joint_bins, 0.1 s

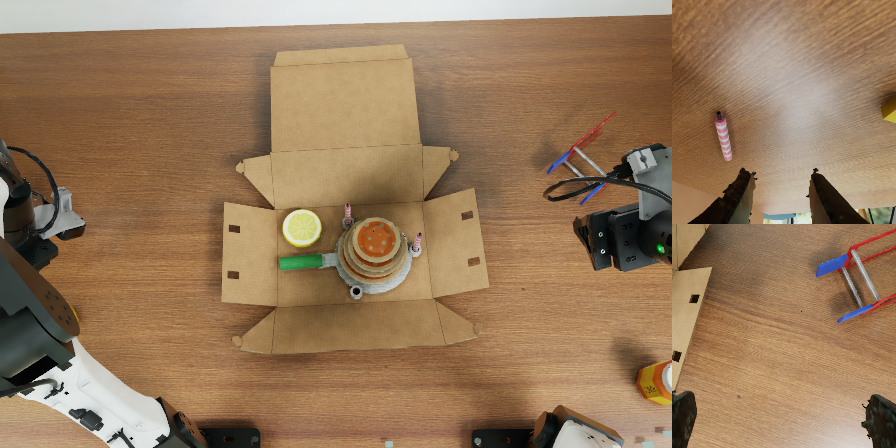R joints -26 69 63 -58 -23 -36, 278 -312 206, 54 16 -83, 26 -96 -2, 82. L joints 34 115 85 -63 -27 72, 256 516 71, -29 34 -89, -64 -76 -8, 30. Camera 17 12 867, 36 3 -93, 0 -100 -3

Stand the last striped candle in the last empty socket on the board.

128 128 128 128 128 128 222 132 136 137 128 123 135 81
